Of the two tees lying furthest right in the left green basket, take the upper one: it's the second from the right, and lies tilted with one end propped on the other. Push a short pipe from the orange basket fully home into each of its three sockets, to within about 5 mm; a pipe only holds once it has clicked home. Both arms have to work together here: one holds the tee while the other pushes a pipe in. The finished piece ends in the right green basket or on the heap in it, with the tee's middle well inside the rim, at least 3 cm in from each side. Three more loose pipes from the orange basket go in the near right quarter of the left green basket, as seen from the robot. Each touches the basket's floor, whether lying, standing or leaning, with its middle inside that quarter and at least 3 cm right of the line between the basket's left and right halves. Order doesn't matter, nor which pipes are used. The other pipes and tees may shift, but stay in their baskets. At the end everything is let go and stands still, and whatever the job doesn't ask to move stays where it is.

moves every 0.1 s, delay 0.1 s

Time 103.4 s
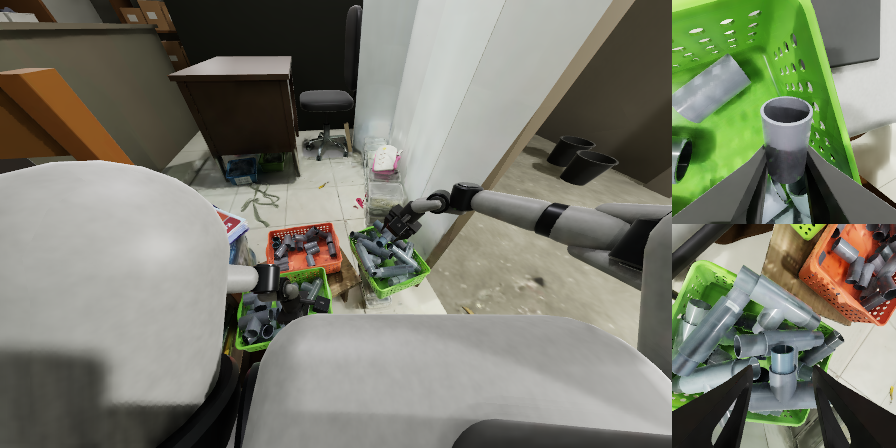C546 R543627359458591500433469568050e603549287 L472665299520593469482472406029e415551281

L500500504
L500500504
L500500504
L500500504
L500500502
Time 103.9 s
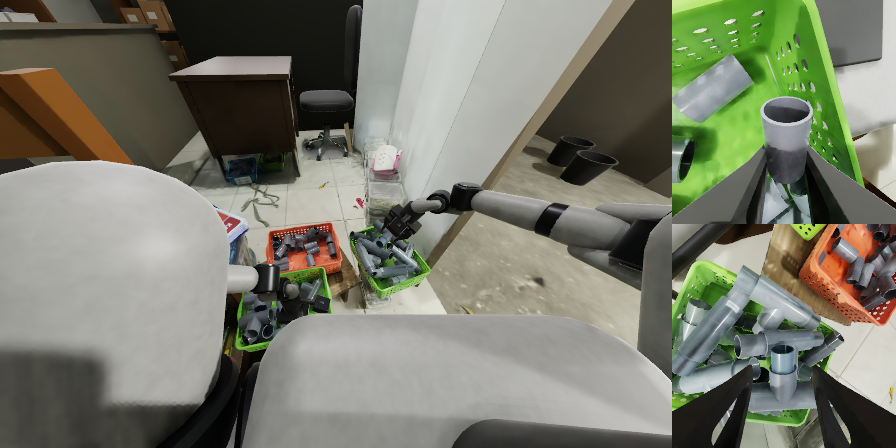C546 R543627359458591500433469568050e603549287 L472665300521593469482473405029e415551281

hold
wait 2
L498505500499492504490
L497510499498485507490
L499513495497482508490
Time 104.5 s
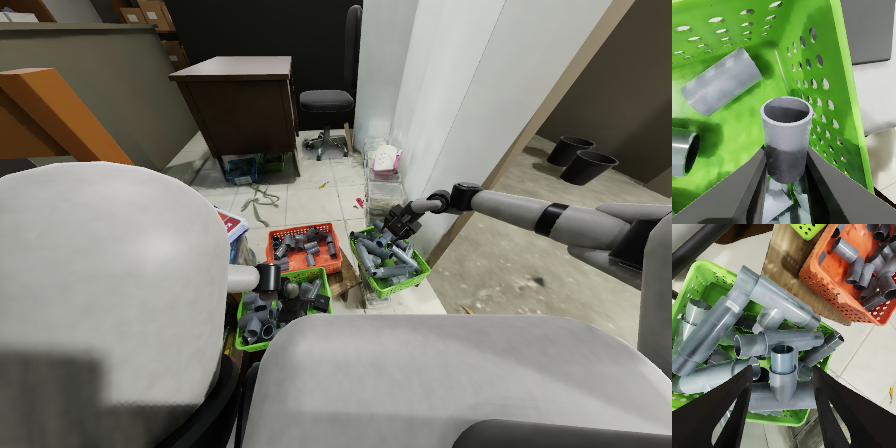C546 R543627359458591500433469568050e603549287 L471666301519594472489473404029e416552281

L500513493496483507490
L500513495497490504490
L500513497498497501490
L500508497
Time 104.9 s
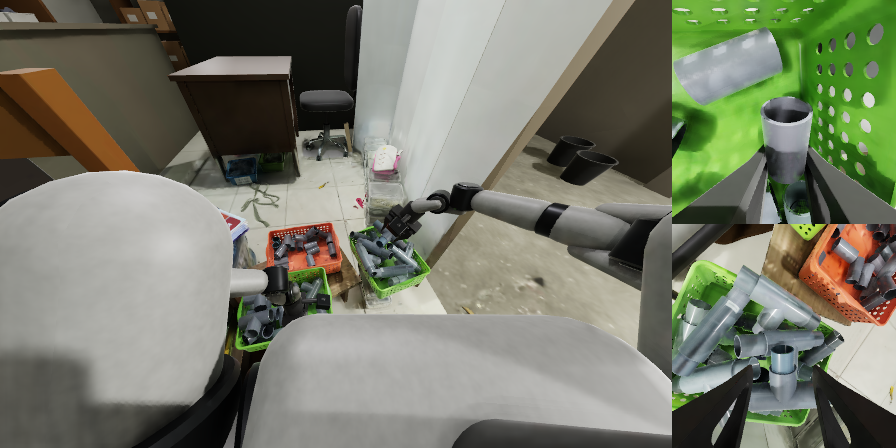C546 R543627359458591500433469568050e603549287 L471672300517595473509471405029e417558282

L500504498
L501501499500499500514
L500500499500499500512
L500500498499500500511
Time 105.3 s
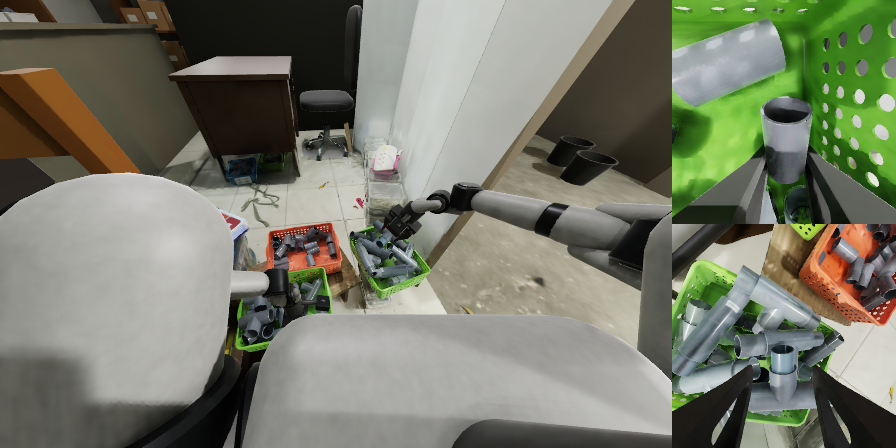C546 R543627359458591500433469568050e603549287 L471673300517595472509471405033e418559282

hold
hold
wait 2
L498481502
L496463506
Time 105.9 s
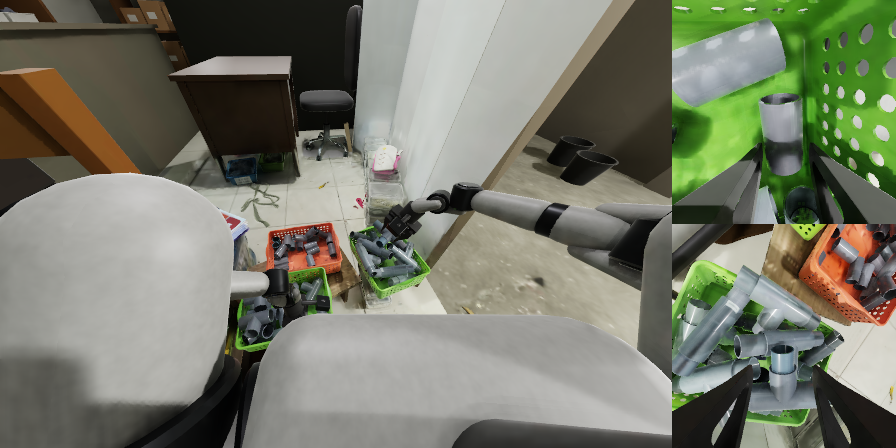C546 R543627359458591500433469568050e603549287 L471672300517595472509470405039e417558281

L495448508
L493445501
L497454507501497501500
L496464520504495501500
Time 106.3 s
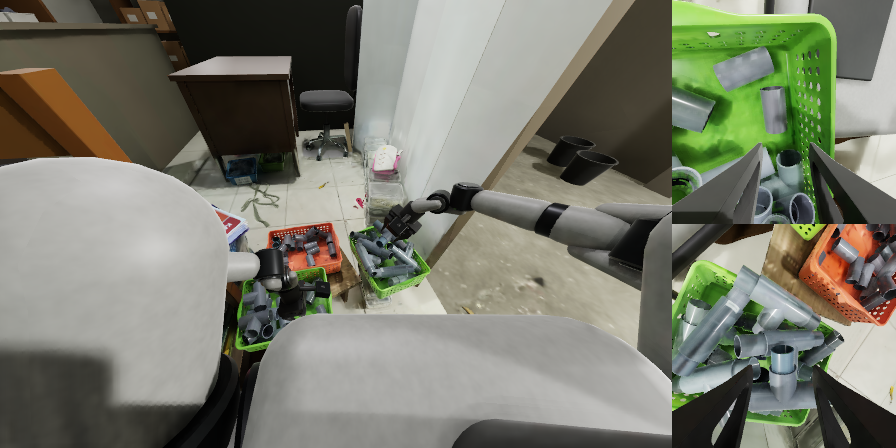C546 R543627359458591500433469568050e603549287 L472653303518595473509471405039e414546280

L497480530506494501500
L498490536507493501500
L501496536508493501500
L501499521505496501500
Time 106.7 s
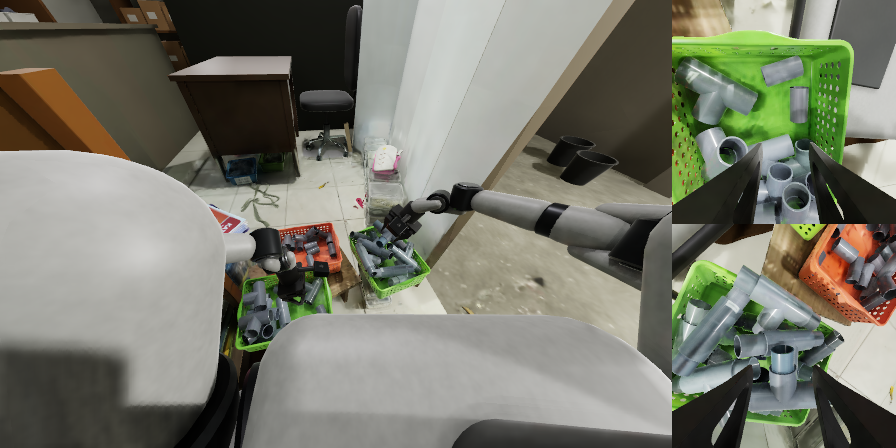C546 R543627359458591500433469568050e603549287 L471645315519597483517479404039e413542280

L501502520504496500500
L500502529505494500500
L500501538507493501500
L502501522504496500500
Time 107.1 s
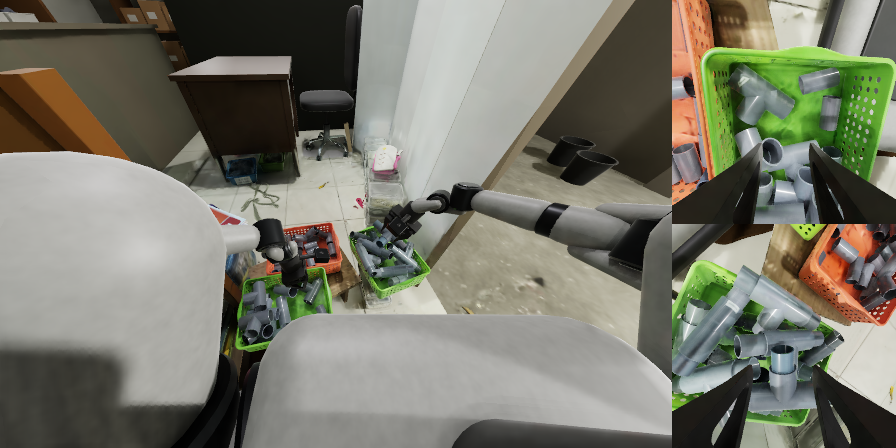C546 R543627359458591500433469568050e603549287 L471645327520598492523487404039e414544283

L503504520504496500500
L501506529506494500500
L502505537507493500500
L502504521504496500500
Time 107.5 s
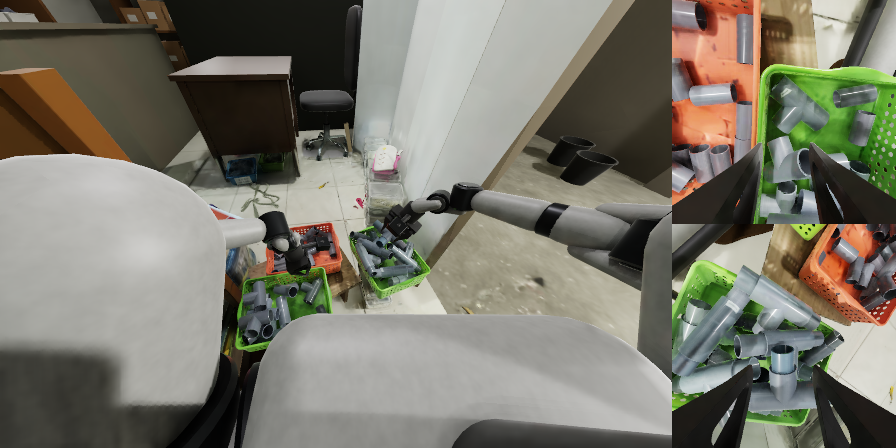C546 R543627359458591500433469568050e603549287 L472645339520598501530495405039e417548286

L503507520504496500500
L501509528506494500500
L502510536507493500500
L503507522505496500500
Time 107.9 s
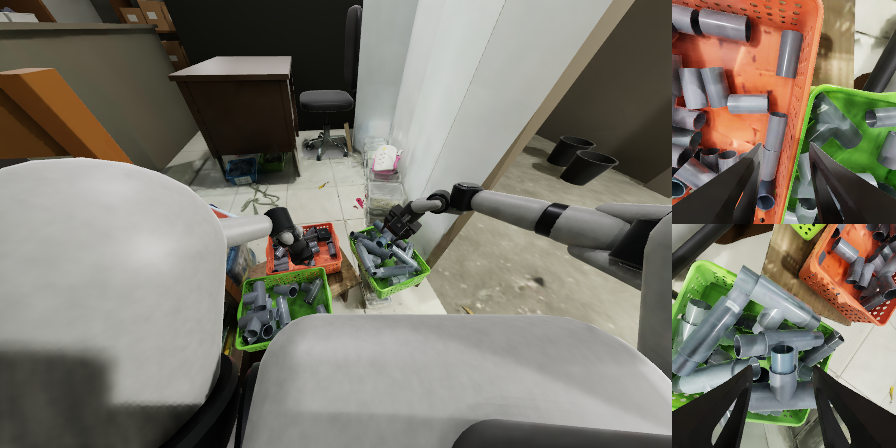C546 R543627359458591500433469568050e603549287 L473648350520597510537502407039e420553289

L503508522505497500500
L501510530506495501500
L502509535508495501500
L505507523506497500500
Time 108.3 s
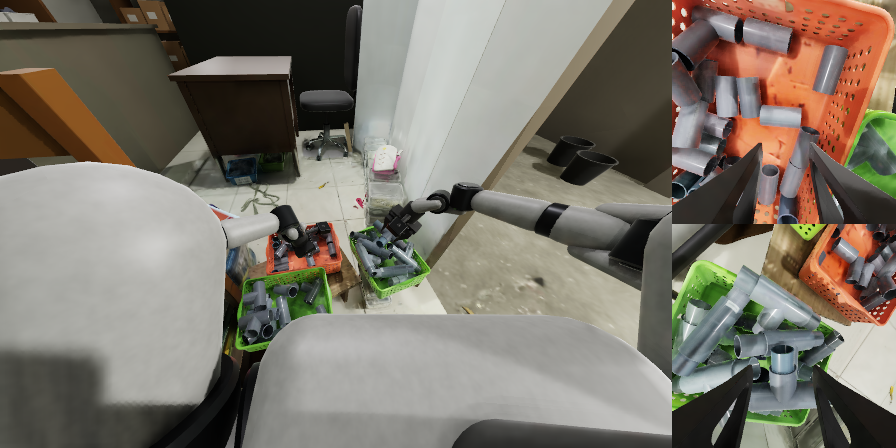C546 R543627359458591500433469568050e603549287 L473651361518597518543509410039e424559292

L504511516503498500500
L501512514503498500500
L503511512503499500500
L503510509502499500500
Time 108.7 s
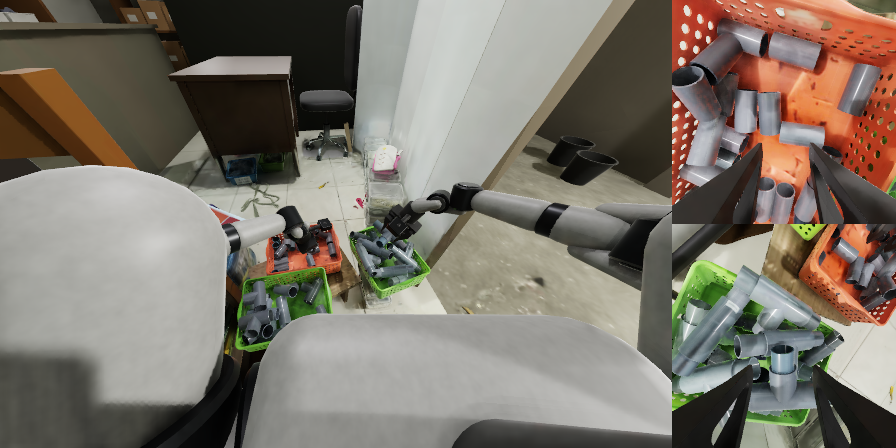C546 R543627359458591500433469568050e603549287 L474655368518596523546513412039e428564295

L502507509
L501505508502499500500
L501504506
L501505505
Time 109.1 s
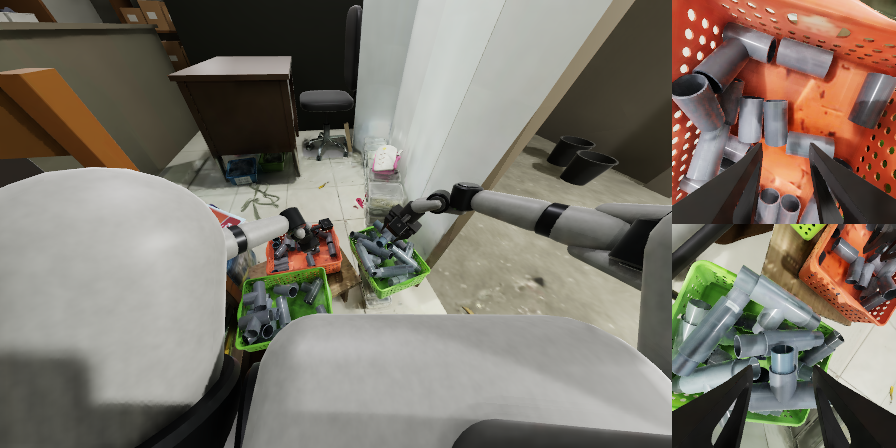C546 R543627359458591500433469568050e603549287 L475657371518595525547514413039e431566296

L500505505502499500500
L501504505
L500505505
L500503504
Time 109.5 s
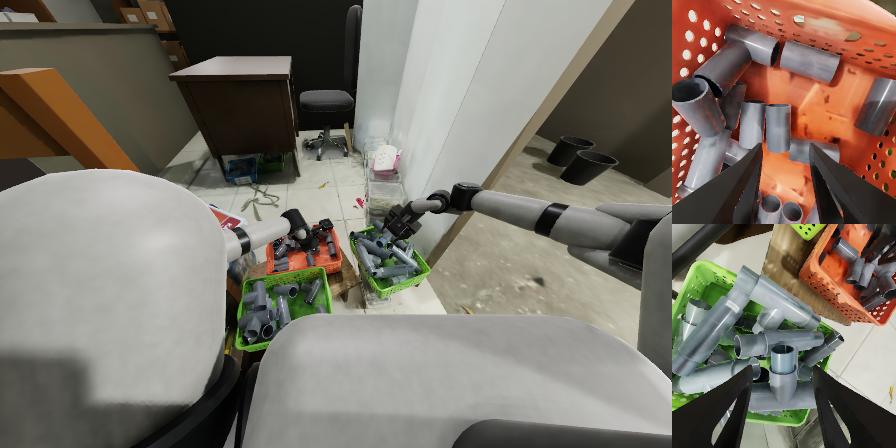C546 R543627359458591500433469568050e603549287 L475659373518595526548515414039e432567296

L501500502
hold
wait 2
L501507502502501500500
L503513503503501498500
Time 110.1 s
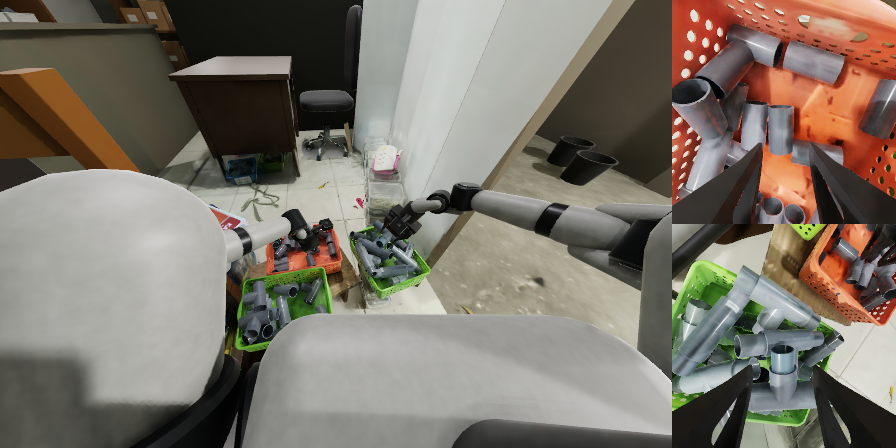C546 R543627359458591500433469568050e603549287 L475660374518595527548515414039e433568296

L504517502
L502516503
L504513505
L505511506
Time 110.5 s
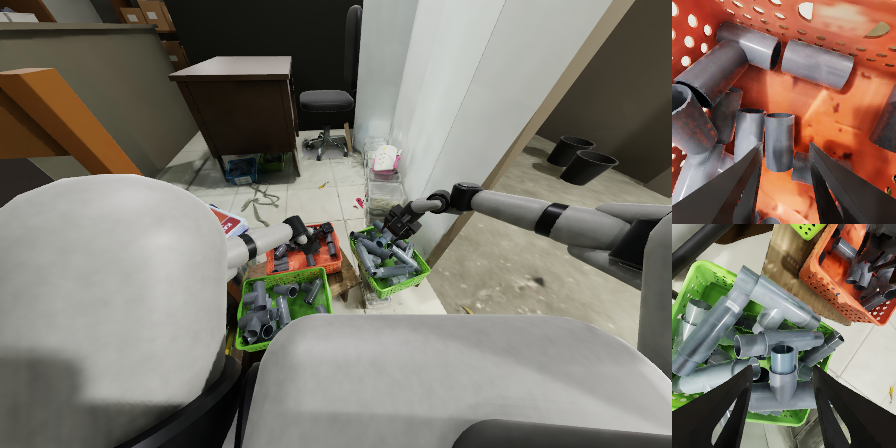C546 R543627359458591500433469568050e603549287 L476666375519594529548516414039e435572296

L504512504
L504512502
L504511501
L505510502
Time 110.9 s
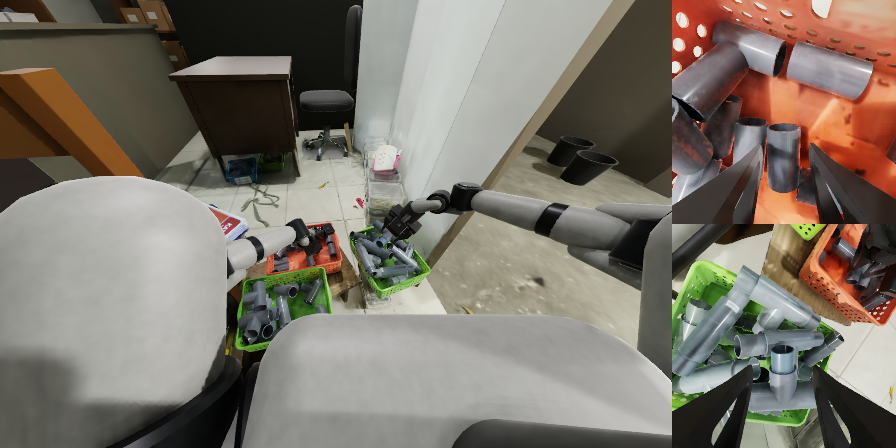C546 R543627359458591500433469568050e603549287 L477670377519594530548517414039e439574297

L503509504
L502508504
L500506503
L499505502
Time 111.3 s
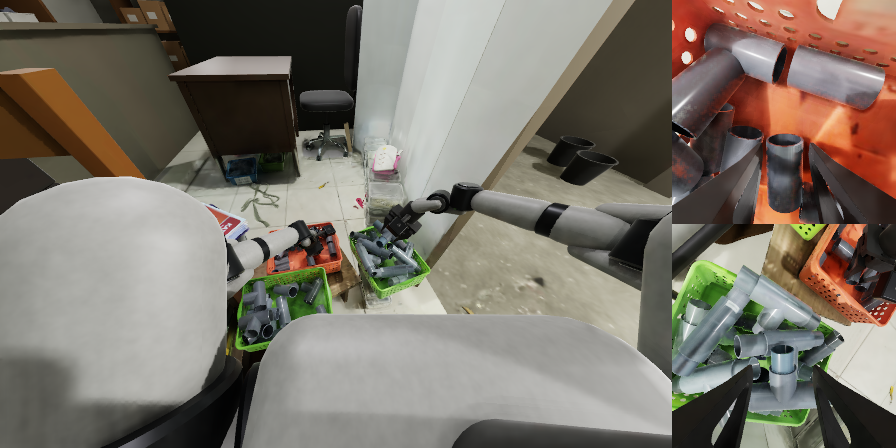C546 R543627359458591500433469568050e603549287 L478673379520593530548517414039e442576299

L499503500500500500461
L499503498500500501461
L499502498499500500472
L499502498499501500472
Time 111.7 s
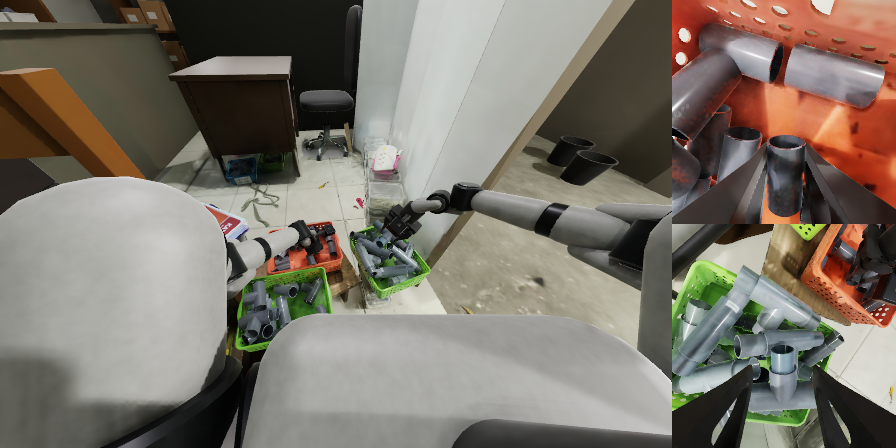C546 R543627359458591500433469568050e603549287 L478673380520593530548517414029e443576299

L499502498500500500472
L499480497
L499459496
L495446498
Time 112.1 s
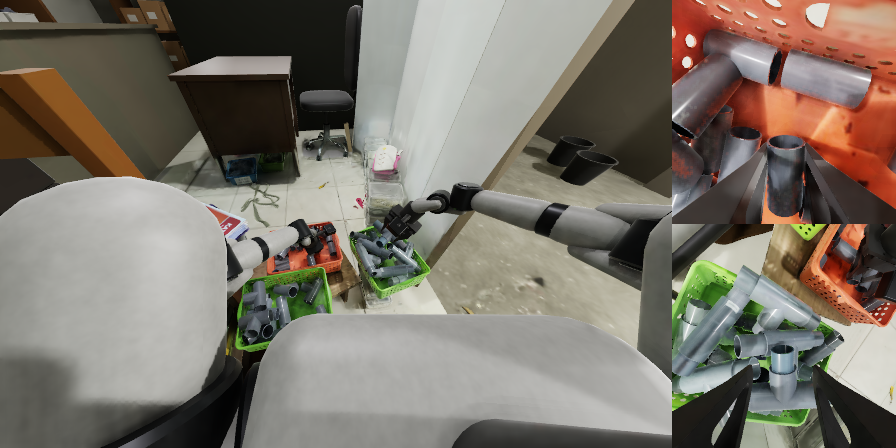C546 R543627359458591500433469568050e603549287 L479669378521593529548516414029e440574298

L489445500
L491458486500502500490
L493470474499504497490
L493486465497505496490
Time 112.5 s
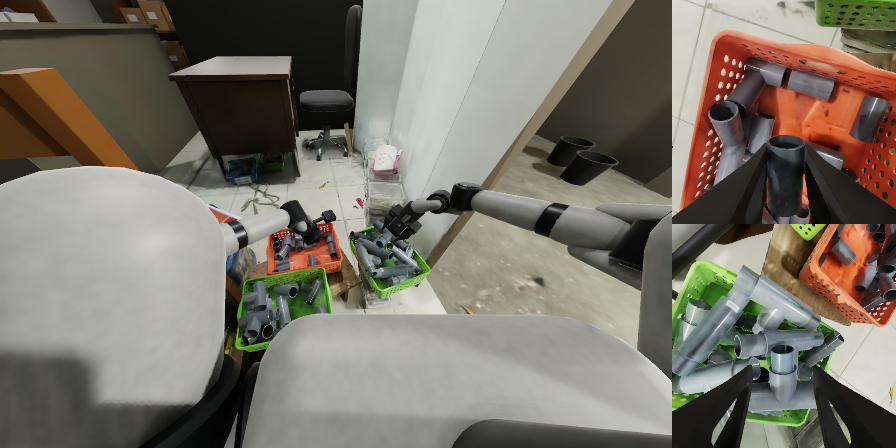C546 R543627359458591500433469568050e603549287 L479649374524593529546515412029e429564295

L492495463497505496490
L496497464498505495490
L498498463497505494490
L497498463497505494490
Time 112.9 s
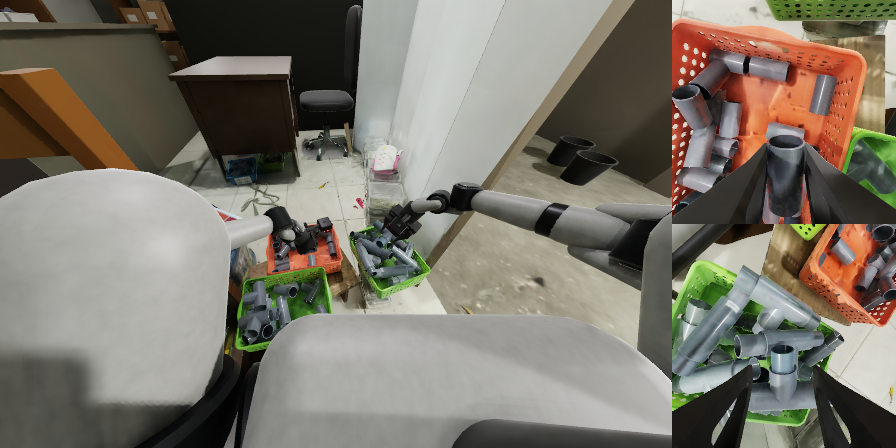C546 R543627359458591500433469568050e603549287 L478647360532592523539509409029e420558288

L497498463497505494490
L498498462497505494490
L499498461497505494490
L499498462497505495490
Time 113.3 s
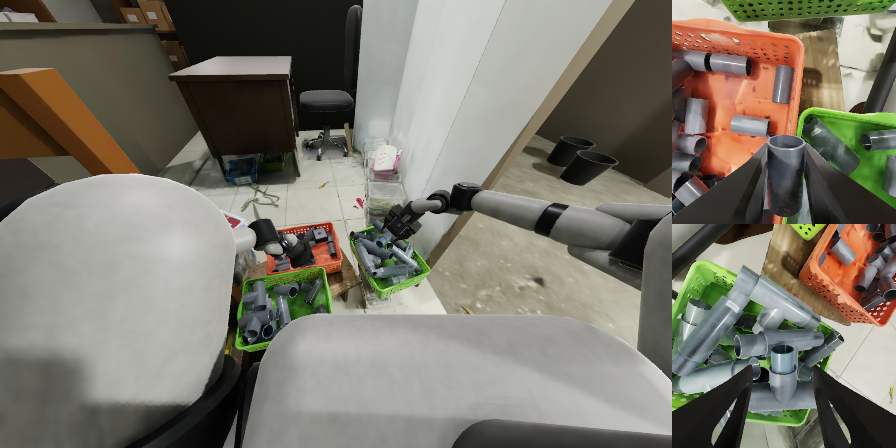C546 R543627359458591500433469568050e603549287 L477646346541589518532504406029e413553280

L499498462497505495490
L499497462497506494490
L499497463497506494490
L497499463497506494490
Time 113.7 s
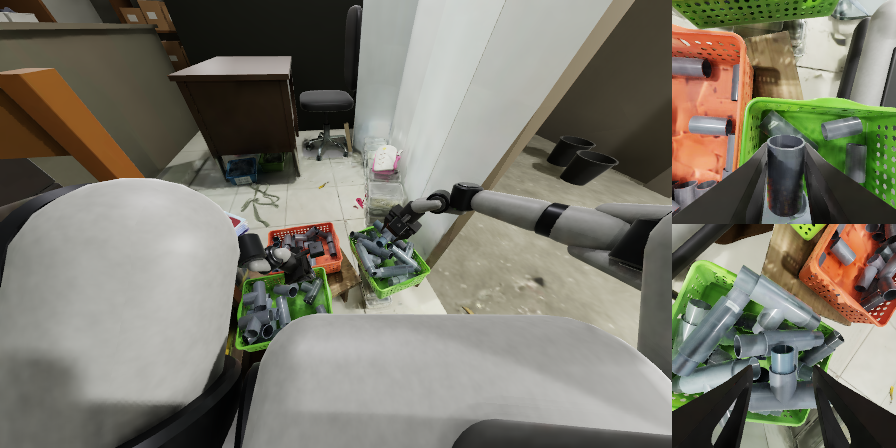C546 R543627359458591500433469568050e603549287 L478645331550586511525498403029e409547274

L499500461497506494490
L498501465497505495490
L499512473497504496490
L499521480498503498490
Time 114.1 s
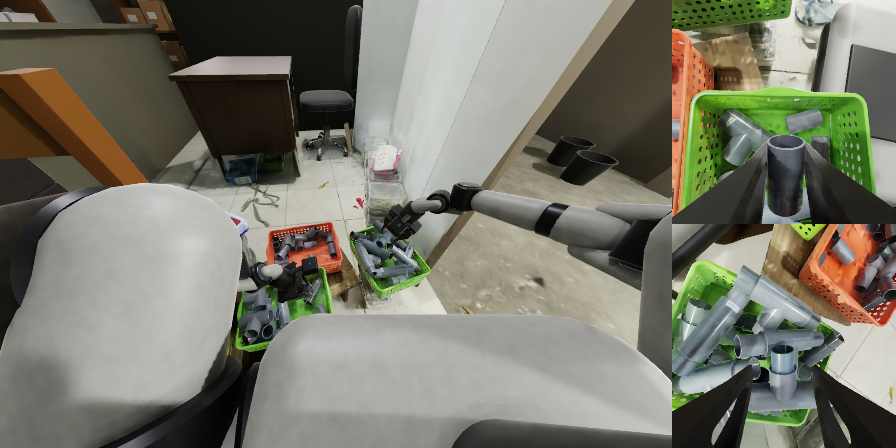C546 R543627359458591500433469568050e603549287 L477645318558582505517493402029e407543269

L500520484498502499490
L503516491
L503515500
L502516500
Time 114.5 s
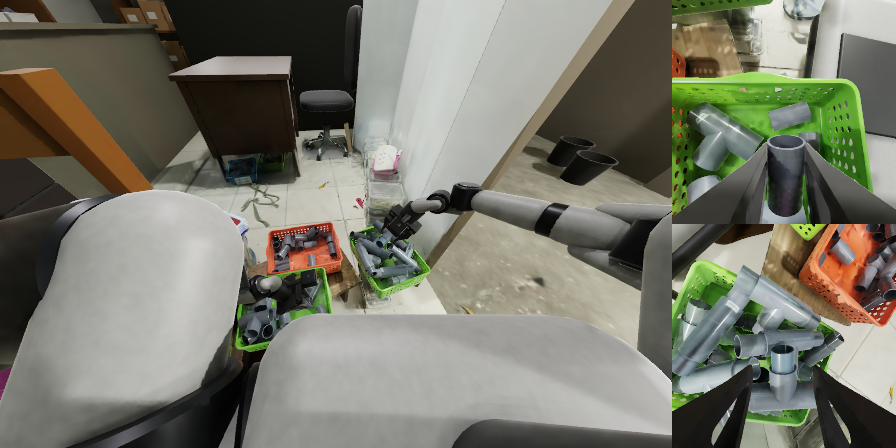C546 R543627359458591500433469568050e603549287 L477653312559581501515490402029e407547269

L502512501
L501508504
L501506504
L501505504
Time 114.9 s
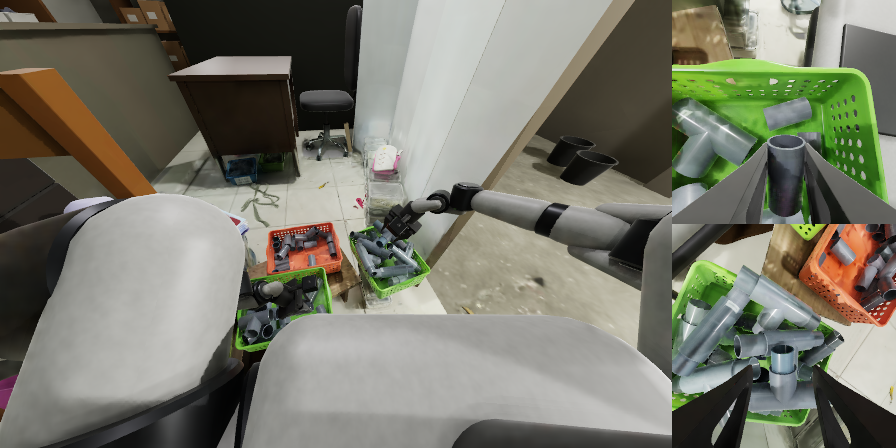C546 R543627359458591500433469568050e603549287 L477658311559581500514489402029e408552269

L501505504
L500504504
L501504503
L501504504
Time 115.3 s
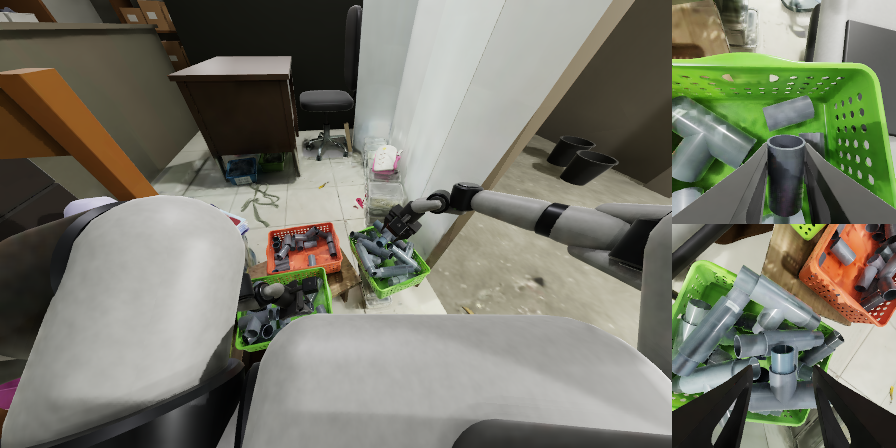C546 R543627359458591500433469568050e603549287 L477661311559581500514489402029e409554270

L501502504
L501500504
L500499504
L500499504
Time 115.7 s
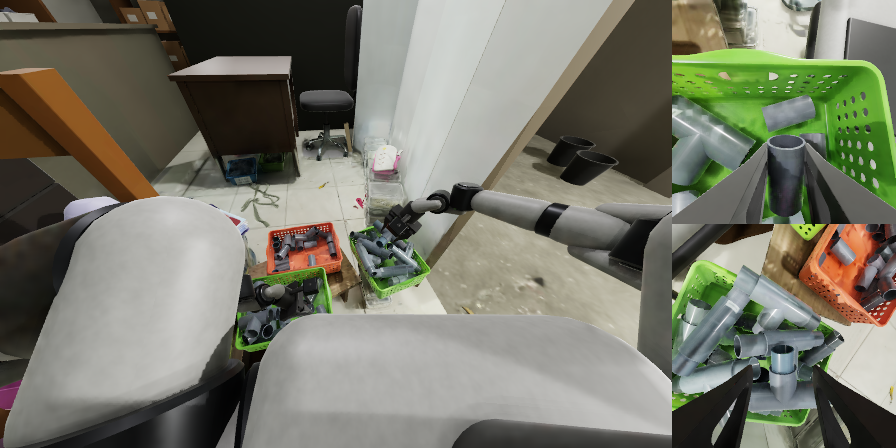C546 R543627359458591500433469568050e603549287 L477662311559581500514489402029e409555270

L500499504
L500499504
L500499503
L500499502
L500499502
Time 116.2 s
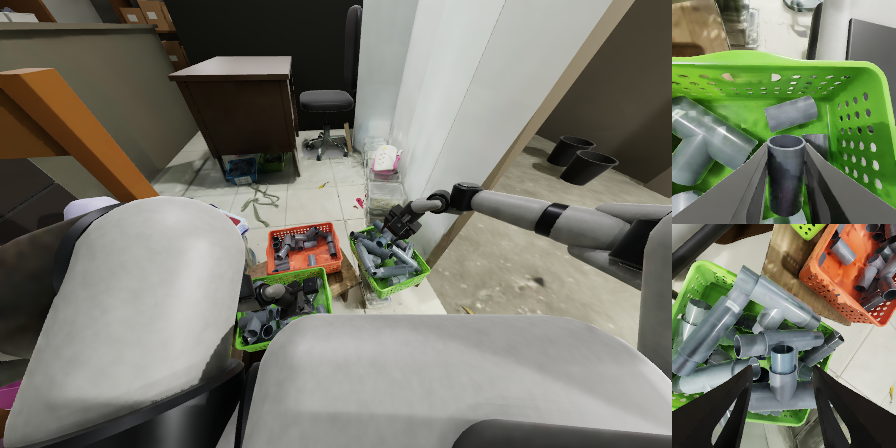C546 R543627359458591500433469568050e603549287 L478662312559581501515490402029e409555270

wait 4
L500506500499500506490
L500512500498500513490
L502513500497500515490
L508512497496500514490
L505512499498500508490
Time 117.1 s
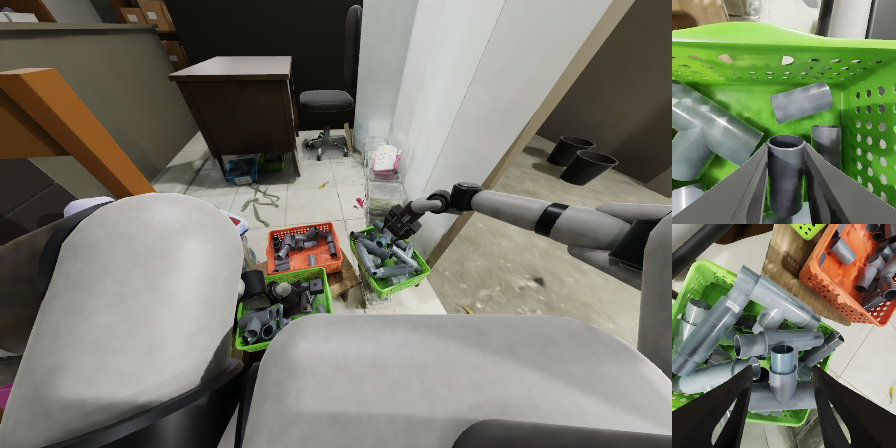C546 R543627359458591500433469568050e603549287 L476667313544590499518491402029e411558273

L505510499
L501508497
L499506495
L501502497499500500514
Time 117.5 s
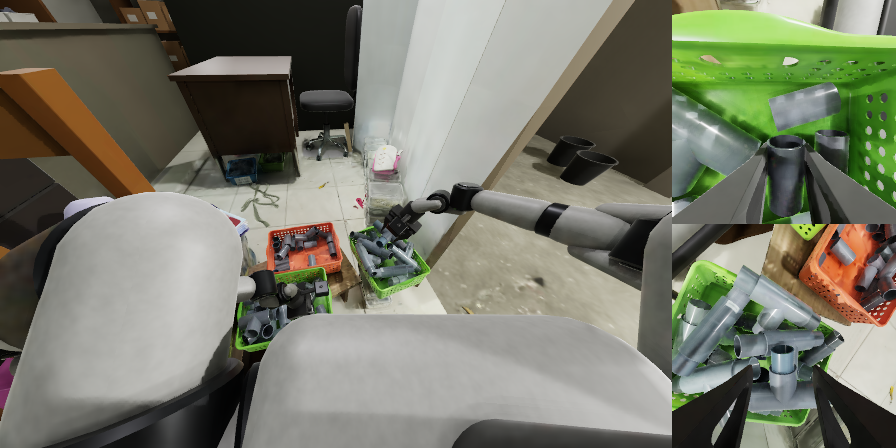C546 R543627359458591500433469568050e603549287 L477670313539592498518491402029e413561274

L501502497499500500512
L500502497499500500511
L500501497
L499501497
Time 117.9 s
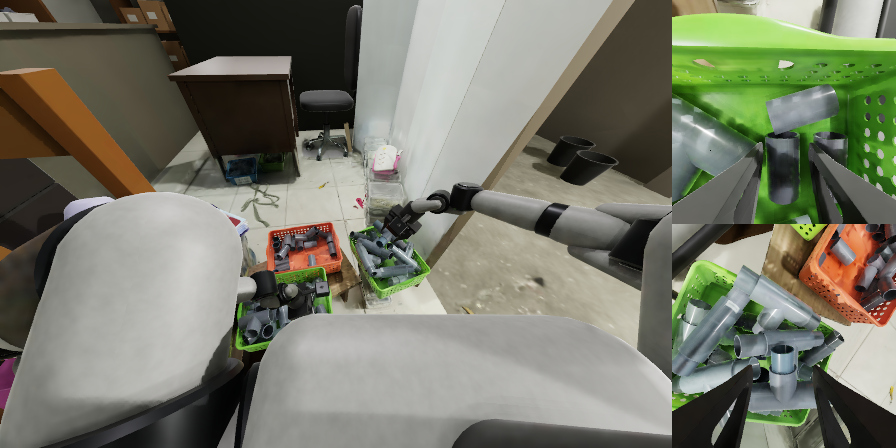C546 R543627359458591500433469568050e603549287 L478670313540592498517491402039e413561274

L500501497
L499501498
L494487499
L489473499
L491458501
L496453500
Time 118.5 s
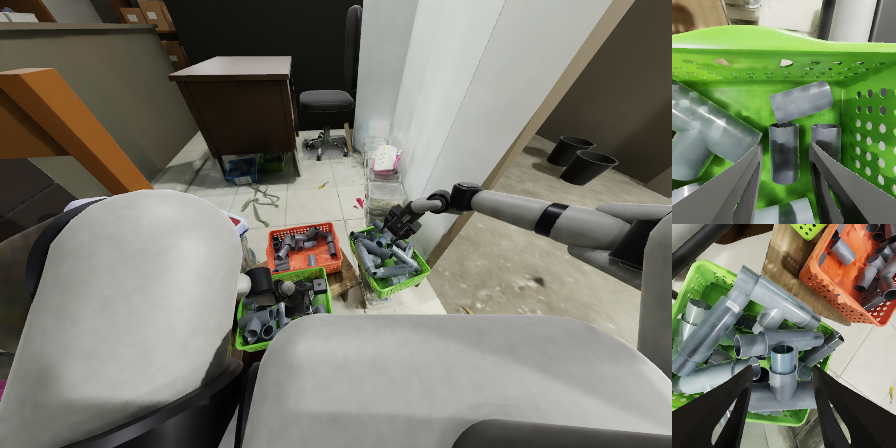C546 R543627359458591500433469568050e603549287 L476664314540592499517492402040e411556273

L500452497
L499452498
L498452497
L499451498
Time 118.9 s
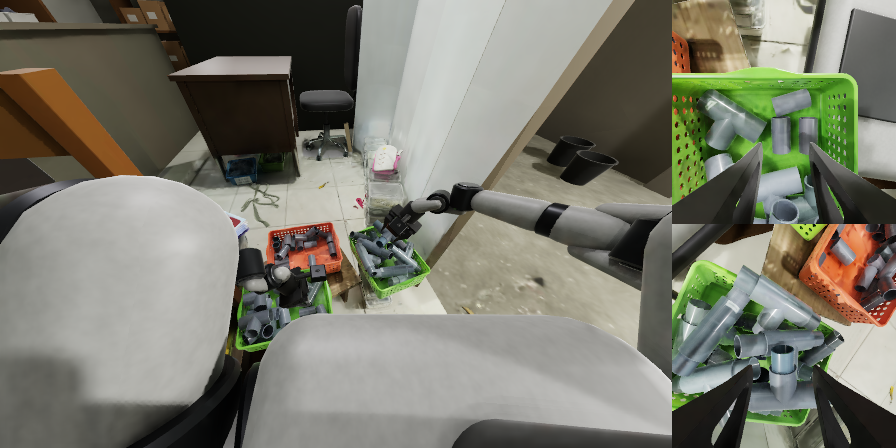C546 R543627359458591500433469568050e603549287 L476645314540592499517492402040e408542271

L499471498
L499490498
L499501494
L500501494
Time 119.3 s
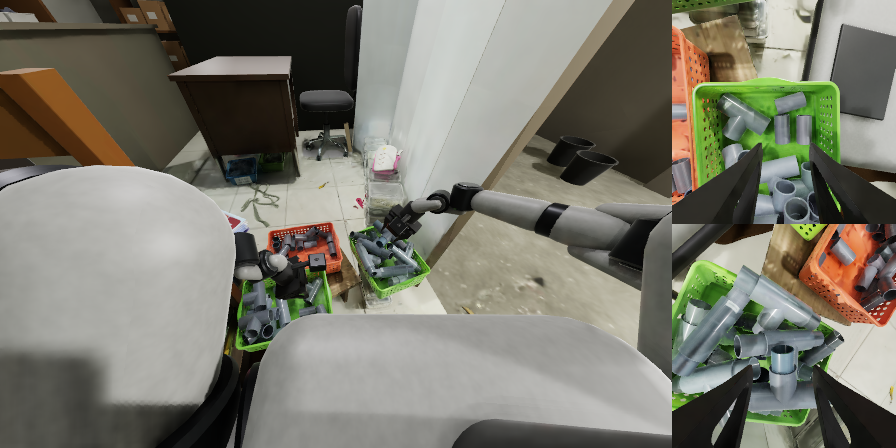C546 R543627359458591500433469568050e603549287 L476634314540592500517493402040e407534268

L500501495
L500500495
L500500496
L500500498
hold
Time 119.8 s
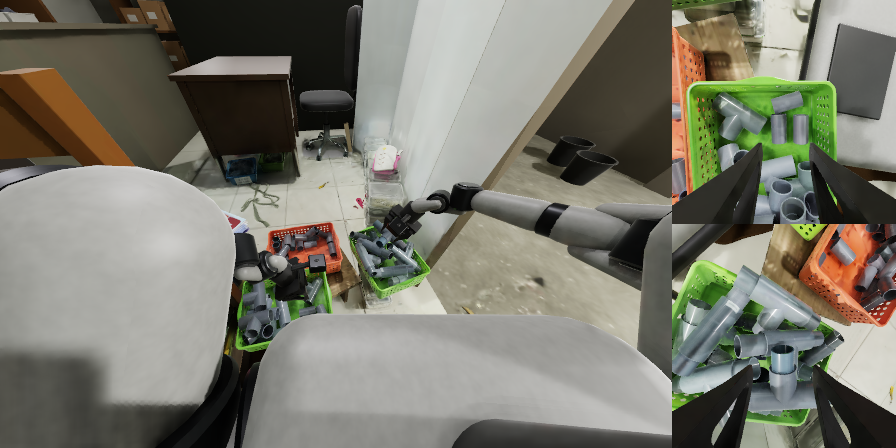C546 R543627359458591500433469568050e603549287 L476635313540592499517491402040e407534268

hold
hold
hold
hold
